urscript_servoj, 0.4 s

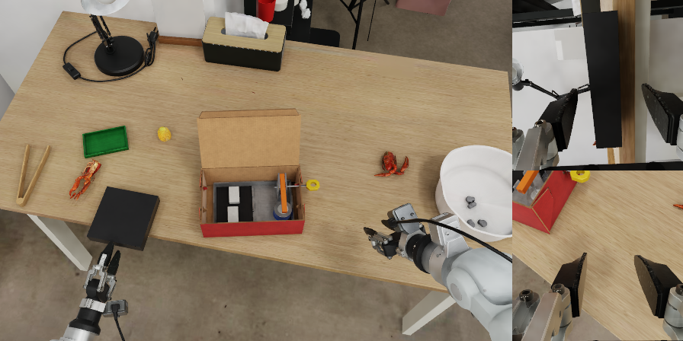R joints 83 35 -133 106 108 -20 -8, 562 -237 153, 53 36 -77, 55 -83 -1, 43. L joints -9 -25 115 -103 -17 25 -79, 473 344 11, 100 -5 -1, -1 0 -100, 55. Camera 170 -43 1049, 48 7 -88, 15 -99 0
servoj([1.4518, 0.6068, -2.3146, 1.8431, 1.8890, -0.3551, -0.1324]) # right
rq_move(145) # right
servoj([-0.1603, -0.4447, 2.0029, -1.8014, -0.3010, 0.4429, -1.3837]) # left
rq_move(115) # left

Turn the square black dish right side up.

rq_move(142) # right
servoj([-0.1159, -0.4316, 1.8973, -1.7665, -0.2538, 0.4353, -1.3085]) # left
